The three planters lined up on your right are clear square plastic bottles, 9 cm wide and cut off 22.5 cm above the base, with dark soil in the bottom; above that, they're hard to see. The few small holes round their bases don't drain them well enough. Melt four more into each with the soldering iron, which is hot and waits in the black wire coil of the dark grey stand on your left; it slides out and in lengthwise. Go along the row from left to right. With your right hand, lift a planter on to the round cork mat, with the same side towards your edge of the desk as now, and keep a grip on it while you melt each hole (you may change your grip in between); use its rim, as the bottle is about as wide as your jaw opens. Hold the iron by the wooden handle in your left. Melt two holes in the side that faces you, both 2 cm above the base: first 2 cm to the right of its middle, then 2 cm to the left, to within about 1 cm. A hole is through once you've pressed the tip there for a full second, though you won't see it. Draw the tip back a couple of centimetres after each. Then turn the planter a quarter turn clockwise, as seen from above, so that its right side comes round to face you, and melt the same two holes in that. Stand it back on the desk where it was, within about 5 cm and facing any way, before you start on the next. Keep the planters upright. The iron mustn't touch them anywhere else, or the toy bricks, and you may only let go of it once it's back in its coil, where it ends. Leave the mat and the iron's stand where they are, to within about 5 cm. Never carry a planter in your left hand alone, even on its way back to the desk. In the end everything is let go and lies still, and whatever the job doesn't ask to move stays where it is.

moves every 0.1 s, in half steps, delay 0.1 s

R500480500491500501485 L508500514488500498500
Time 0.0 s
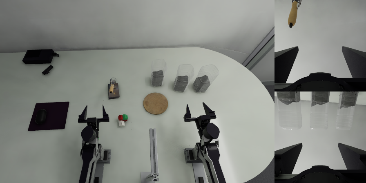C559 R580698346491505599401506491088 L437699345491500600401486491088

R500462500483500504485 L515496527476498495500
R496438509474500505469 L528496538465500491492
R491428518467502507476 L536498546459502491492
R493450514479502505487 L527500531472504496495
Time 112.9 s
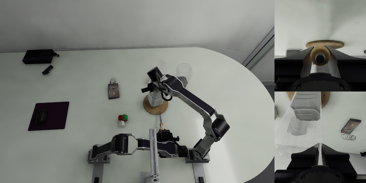C559 R518691372481583553404497471003 L537737320499561579400498500025

R504502525502542494499
R504520518504528495499
R504536512504516495499
R508532507502508494499
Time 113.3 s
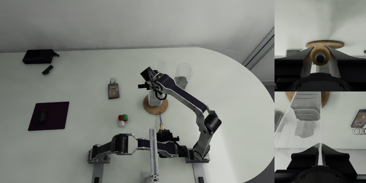C559 R517692374491582556401497489003 L537737320499561579400498500025

R509534504501506492499
R509530504502504494499
R509530504502504494499
R510520502502504494499
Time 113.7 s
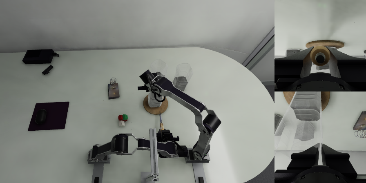C559 R517698374492583556401497490002 L537737320499561579400498500025

R511516500500504494499
R511522498498504493499
R512526496498504493499
R513530494496504492499
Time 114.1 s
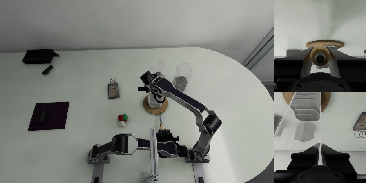C559 R517698374491582556401497490002 L537737320499561579400498500025

R511532493494504493499
R511534493495504492499
R513534494495504492499
R512534496495504492499
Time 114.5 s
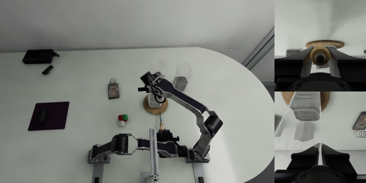C559 R517698373491582557401496490002 L537737320499561579400498500025

R512532496493504491499
R512532496493504489499
R511532498495506490499
R511532498495506492499
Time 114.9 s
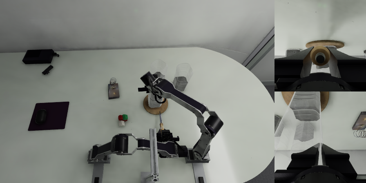C559 R517698373491582557401496490002 L537737320499561579400498500025

R510530497495504492499
R508528496495502492499
R508528496494502493499
R508528495494502493499 L492498516
R509528493494502493499 L484496530
